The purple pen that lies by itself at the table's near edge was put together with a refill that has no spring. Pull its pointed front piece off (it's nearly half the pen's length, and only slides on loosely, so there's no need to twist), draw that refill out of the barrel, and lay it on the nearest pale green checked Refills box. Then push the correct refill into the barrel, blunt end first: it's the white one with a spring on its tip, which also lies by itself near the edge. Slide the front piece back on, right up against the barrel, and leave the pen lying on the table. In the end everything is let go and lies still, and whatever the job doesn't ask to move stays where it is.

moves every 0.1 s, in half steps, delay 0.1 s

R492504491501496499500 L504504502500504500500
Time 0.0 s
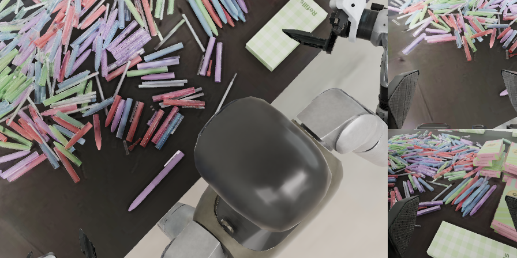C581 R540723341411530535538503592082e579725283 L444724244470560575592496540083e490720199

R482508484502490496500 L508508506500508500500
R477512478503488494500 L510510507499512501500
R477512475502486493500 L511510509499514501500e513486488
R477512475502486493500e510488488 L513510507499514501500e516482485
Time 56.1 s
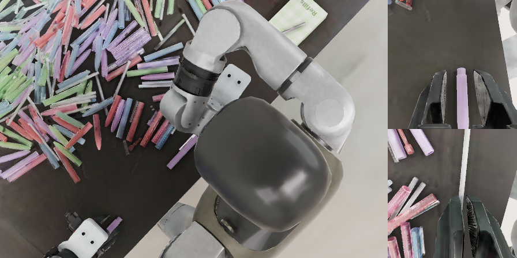C581 R510756300522594525579498438005e508686317 L463759250553566554572499431025e467704202

R496500498500548500500
R494500497500548500500
R494500497500546500500
R494500497500548500500
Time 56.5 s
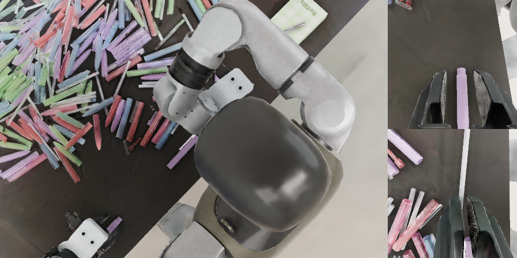C581 R509756300528594518561497421005e509684318 L463759250553566554572499431025e467704202

R493500498500548500500
R492500497503548500500
R492500497503548500500
R490500495501548501500
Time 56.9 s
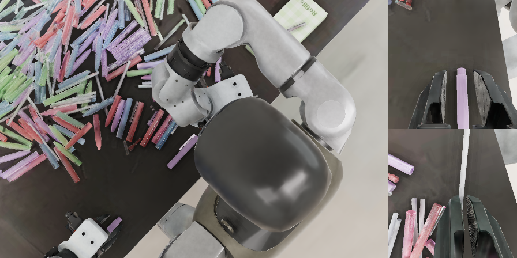C581 R508756299532594510537498407005e510683319 L463759250553566554572499431025e467704202

R489500494500548500500
R487498495500546500500
R486498494501546501500
R485498495501548501500
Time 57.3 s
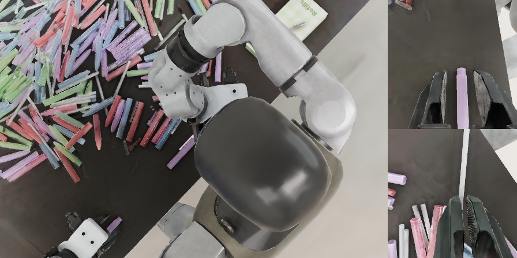C581 R506756298534594501510497401005e511682319 L463759250553566554572499431025e467704202

R483500494503548500500
R483500494503548500500
R483498494501548501500
R482498492501548501500e514504515
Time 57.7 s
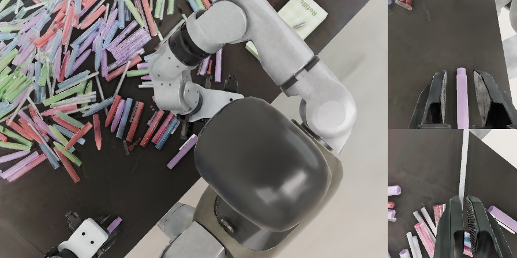C581 R503756297533594491479498402005e512682321 L463759250553566554572499431025e467704202

R482498490501548501500e514506515
R481500485500548500500
R482498484499546501500
R482500484497546500500
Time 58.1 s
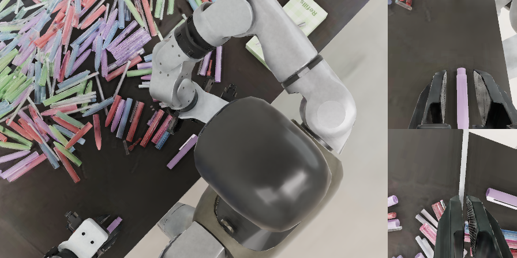C581 R500755296528594483452499412005e514682323 L463759250553566554572499431025e467704202

R483500485499546499500
R482500484500548500500
R483500485500548500500
R482500484500548500500
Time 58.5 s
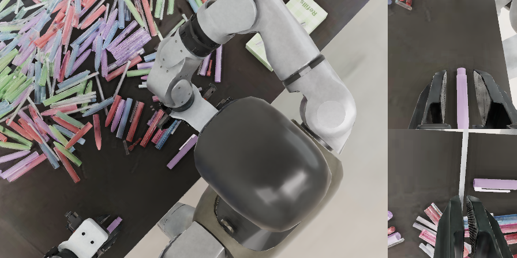C581 R497756294523594476430499429005e515682324 L463759250553566554572499431025e467704202

R478500482500546500500
R477498481500546500500e508508509
R475498482501546501500e510508507
R475496479500546503500
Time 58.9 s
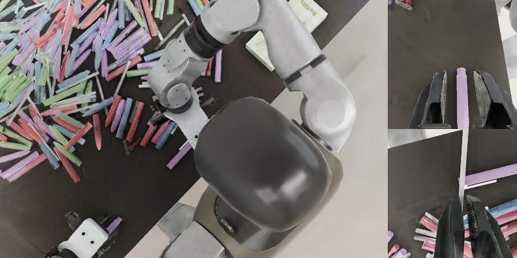C581 R494756292516594471413500451005e516682324 L463759250553566554572499431025e467704202

R477498478500546503500
R475498477499548501500
R475498477500548500500
R477500475500546500500
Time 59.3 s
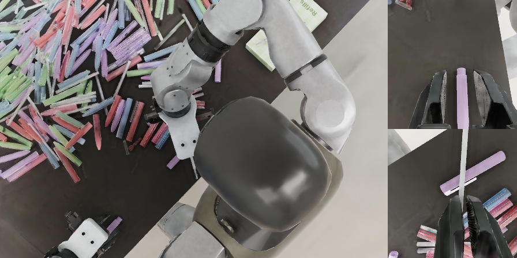C581 R491756289507595468403500477005e516682325 L463759250553566554572499431025e467704202

R477500472499546501500
R477500472500546503500
R478500471499546501500
R478498471500544500500e489526494
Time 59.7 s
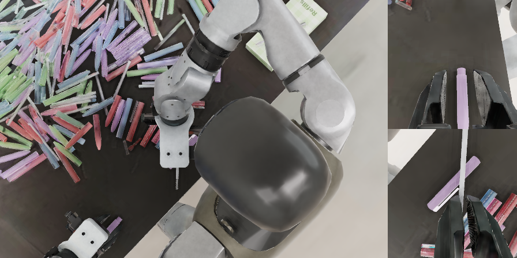C581 R488756285498595468400499505005e515684324 L463759250553566554572499431025e467704202

R477498470500544500500e489532494
R482496478500530503500
R481496480500530503500
R478496474500534503500
